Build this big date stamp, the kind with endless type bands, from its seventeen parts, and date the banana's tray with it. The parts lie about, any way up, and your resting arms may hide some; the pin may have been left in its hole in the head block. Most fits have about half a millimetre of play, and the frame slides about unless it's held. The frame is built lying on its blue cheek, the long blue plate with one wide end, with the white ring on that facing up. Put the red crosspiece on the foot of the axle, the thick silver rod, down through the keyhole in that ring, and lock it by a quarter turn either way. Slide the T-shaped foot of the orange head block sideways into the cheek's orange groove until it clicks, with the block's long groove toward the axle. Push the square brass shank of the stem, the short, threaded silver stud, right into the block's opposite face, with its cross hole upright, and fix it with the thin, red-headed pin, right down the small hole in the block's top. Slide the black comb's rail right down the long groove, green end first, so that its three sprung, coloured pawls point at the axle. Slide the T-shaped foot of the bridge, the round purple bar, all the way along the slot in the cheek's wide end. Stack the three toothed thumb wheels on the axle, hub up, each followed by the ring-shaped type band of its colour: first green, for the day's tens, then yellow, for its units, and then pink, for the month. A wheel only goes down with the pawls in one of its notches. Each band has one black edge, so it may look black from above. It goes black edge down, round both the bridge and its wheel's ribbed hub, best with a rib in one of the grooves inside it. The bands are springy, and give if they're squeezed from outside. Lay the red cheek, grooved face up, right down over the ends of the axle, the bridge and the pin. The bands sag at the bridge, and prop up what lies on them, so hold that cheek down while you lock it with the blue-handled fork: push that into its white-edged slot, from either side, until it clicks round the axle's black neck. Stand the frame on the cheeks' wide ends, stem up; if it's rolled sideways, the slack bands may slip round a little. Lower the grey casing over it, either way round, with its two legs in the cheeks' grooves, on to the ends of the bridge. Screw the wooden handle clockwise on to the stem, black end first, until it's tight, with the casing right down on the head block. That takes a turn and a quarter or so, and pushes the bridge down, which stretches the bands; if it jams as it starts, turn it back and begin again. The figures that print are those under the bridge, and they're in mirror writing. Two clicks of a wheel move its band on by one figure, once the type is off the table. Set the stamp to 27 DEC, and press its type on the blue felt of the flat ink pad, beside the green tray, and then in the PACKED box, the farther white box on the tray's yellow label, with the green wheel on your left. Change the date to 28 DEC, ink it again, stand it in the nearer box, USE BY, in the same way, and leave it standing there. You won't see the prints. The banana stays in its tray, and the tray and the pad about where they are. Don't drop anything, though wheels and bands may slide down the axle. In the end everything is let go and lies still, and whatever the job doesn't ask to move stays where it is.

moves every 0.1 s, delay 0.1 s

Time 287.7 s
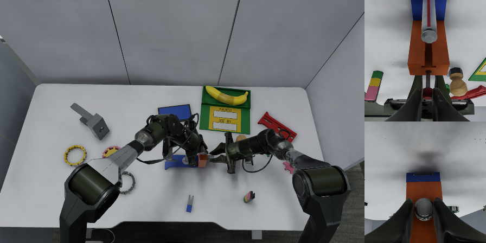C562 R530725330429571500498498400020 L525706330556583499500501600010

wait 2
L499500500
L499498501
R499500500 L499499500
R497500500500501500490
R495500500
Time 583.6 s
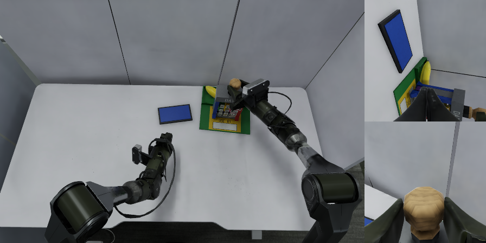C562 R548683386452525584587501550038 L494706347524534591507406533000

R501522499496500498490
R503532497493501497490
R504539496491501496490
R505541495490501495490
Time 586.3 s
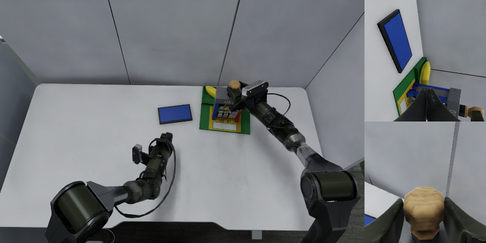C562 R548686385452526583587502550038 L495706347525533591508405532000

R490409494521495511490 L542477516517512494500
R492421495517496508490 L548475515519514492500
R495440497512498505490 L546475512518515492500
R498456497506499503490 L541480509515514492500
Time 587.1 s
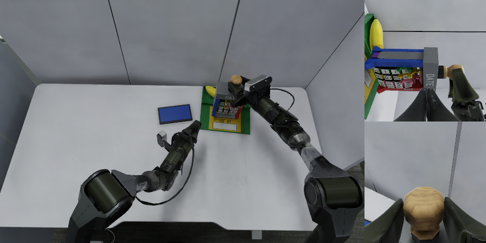C562 R548677385451526583586502551038 L520695354550500587499400501000

R498446496505500502490 L506499513
R488452492506499502490 L501502508
R477459487505497502490 L500503505
R461469479505495502490 L499503503
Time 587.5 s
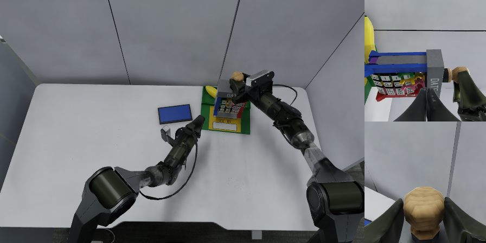C562 R547673384451528583586502550038 L522694358550498586497400499000

R449477473504494503490 L499502503
R447482472504494503490 L499502502
R450482474505495503490 L498502502
R465477482506497503490 L499502502
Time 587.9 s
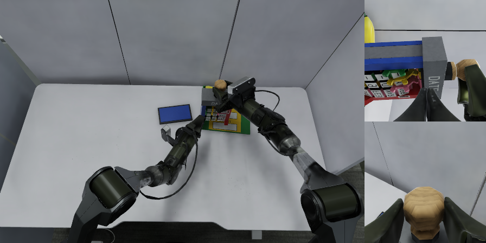C562 R531676377446531578583503556038 L523694358550498586498400500000

R478474489506499503490 L499501501
R490469495507499503490
R497467498507500503490
R499466499507500504490
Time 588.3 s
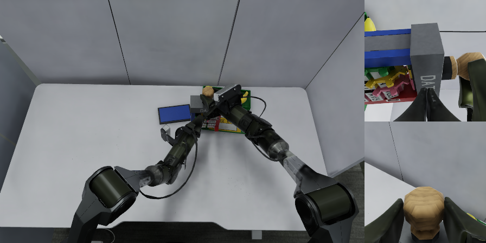C562 R524678373445533576582503558038 L522694358550499586498400500000

R499466499507500504490
R499465499507499504490
R498465499507499504490
R498469499507499504490
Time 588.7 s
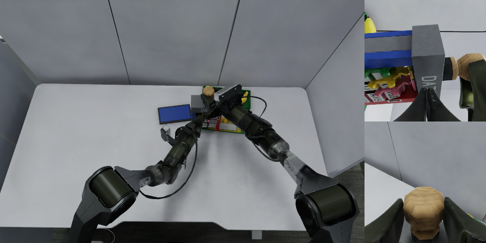C562 R524677373445532577582502557038 L522694358550499586498400500000

R497477500505499503490
R498487500503499502490
R499495500
hold
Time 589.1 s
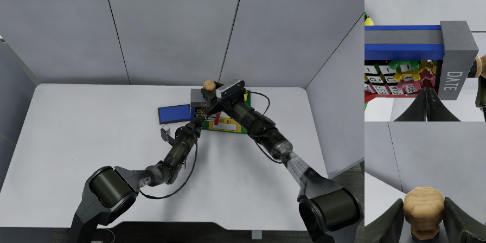C562 R524670373444526578582502558038 L522694358550499586498400500000

hold
hold
L501499504
L501498509501501499500
L501499513
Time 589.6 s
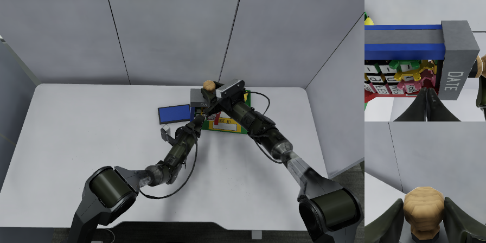C562 R524670373444526578581501558038 L523694359550499586498400500000

L501501514
L500502515
L500502515
L501502510
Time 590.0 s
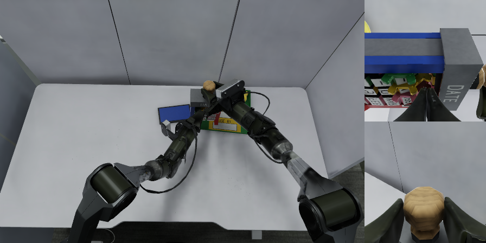C562 R524670373444526578581501558038 L522694363551498586497400499000

L501502505
L501505501
L501508500
L501510499
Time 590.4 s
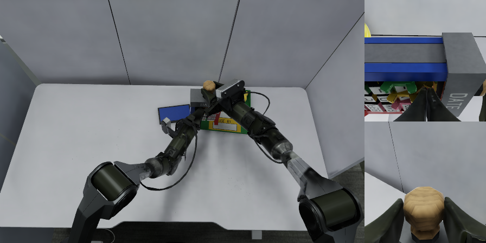C562 R524670373444526578581501558038 L523694365551498586497400500000

L501510499
L501510499
L501512499
L501515499
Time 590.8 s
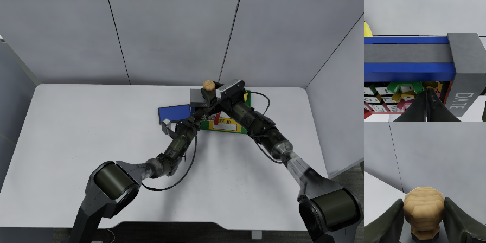C562 R523670373444527578581501558038 L523696365551496586496400498000

L502517499
L501516499
L501517499
R500498500 L500519499
